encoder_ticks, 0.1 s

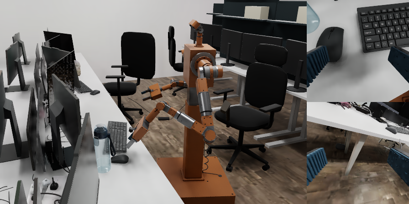R joints 70 -69 -85 -118 12 29 -9, 390 -393 58, 93 0 -36, 12 -94 31, 88. L joints -86 -52 96 -129 -26 78 -22, 482 506 85, 61 -6 -79, -11 -99 0, 88. Torso joints 131. Base. Camera 411 1973 867, -4 -94 -34, -100 5 0
2841,1267,1084,707,2183,2377,1946,88,1067,1451,3141,577,1750,2938,1803,88,131,0,0,2048

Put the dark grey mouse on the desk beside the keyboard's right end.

2841,1267,1084,707,2183,2377,1946,88,1045,1476,3136,602,1699,2954,1810,88,131,0,0,2048
